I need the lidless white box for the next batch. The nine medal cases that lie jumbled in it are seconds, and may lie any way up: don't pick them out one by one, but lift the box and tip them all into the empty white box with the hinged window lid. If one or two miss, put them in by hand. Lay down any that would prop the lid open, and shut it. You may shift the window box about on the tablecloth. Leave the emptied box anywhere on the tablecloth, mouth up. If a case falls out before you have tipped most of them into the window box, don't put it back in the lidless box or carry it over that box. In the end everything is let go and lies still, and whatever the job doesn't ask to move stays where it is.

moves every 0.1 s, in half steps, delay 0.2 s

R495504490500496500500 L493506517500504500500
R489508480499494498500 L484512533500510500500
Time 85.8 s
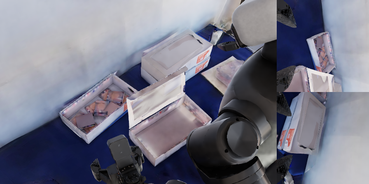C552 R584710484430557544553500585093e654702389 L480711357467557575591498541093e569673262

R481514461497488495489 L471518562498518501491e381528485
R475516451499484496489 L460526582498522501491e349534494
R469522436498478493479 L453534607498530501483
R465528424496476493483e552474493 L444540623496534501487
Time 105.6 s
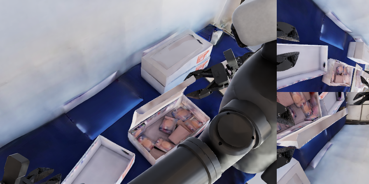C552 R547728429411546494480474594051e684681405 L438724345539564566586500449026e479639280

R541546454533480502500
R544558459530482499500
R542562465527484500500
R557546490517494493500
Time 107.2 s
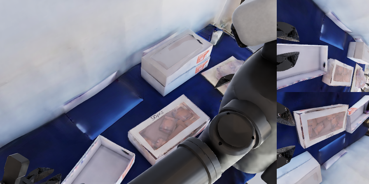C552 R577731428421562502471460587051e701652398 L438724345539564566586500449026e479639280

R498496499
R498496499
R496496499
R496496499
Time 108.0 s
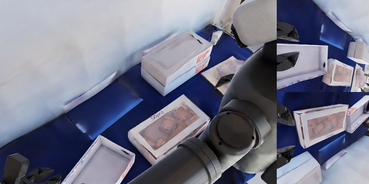C552 R577731428421561502471460587051e701652398 L438724345539564566586500449026e479639280

hold
hold
hold
hold
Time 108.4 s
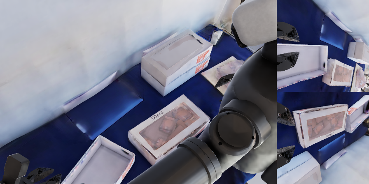C552 R577730428421561502471460587051e701652398 L438724345539564566586500449026e479639280

hold
hold
hold
hold
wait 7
done
